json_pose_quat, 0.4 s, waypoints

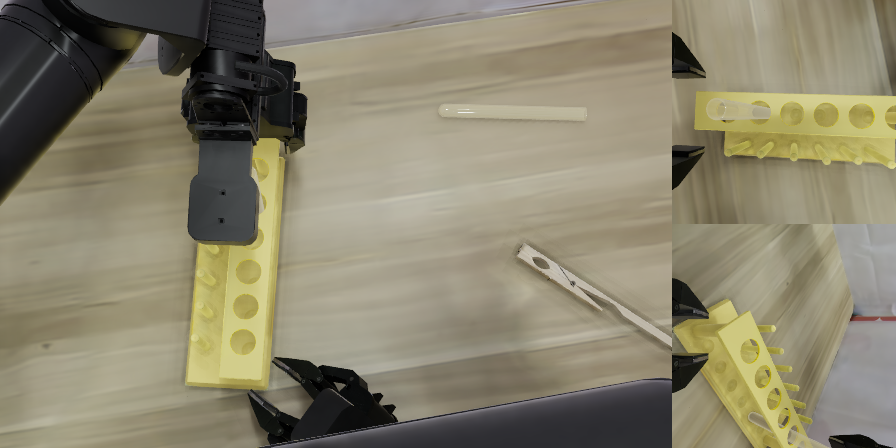R 209 70 60, 59 58 -56, 71 -71 0, 29. L 429 58 118, -1 -1 -100, 19 98 -1, 57. Camera 161 23 941, 21 -3 -98, -15 -99 0
{"right": {"position": [0.209, 0.070, 0.060], "rotation": [0.179, -0.817, -0.337, -0.433], "gripper": 0.029}, "left": {"position": [0.429, 0.058, 0.118], "rotation": [0.003, -0.095, -0.995, 0.005], "gripper": 0.057}}

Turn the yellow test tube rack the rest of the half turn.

{"right": {"position": [0.206, 0.074, 0.059], "rotation": [0.179, -0.817, -0.336, -0.433], "gripper": 0.030}, "left": {"position": [0.429, 0.055, 0.118], "rotation": [-0.001, -0.105, -0.994, -0.003], "gripper": 0.058}}
